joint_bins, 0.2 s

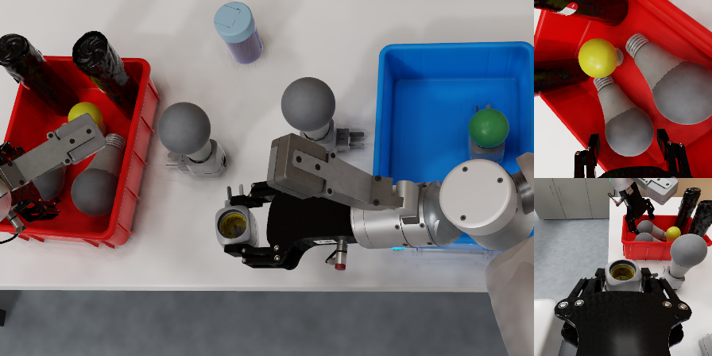R joints 55 26 -62 -49 40 -7 64, 519 -22 140, 7 93 -36, 100 -8 1, 44. L joints -72 34 94 -62 -39 50 -11, 613 271 57, 48 15 -86, -71 -51 -49, 68. Camera 290 -214 870, 35 21 -91, 4 -98 -21

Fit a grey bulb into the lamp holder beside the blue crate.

128 128 128 128 128 128 128 0 130 123 129 138 129 122 126 243
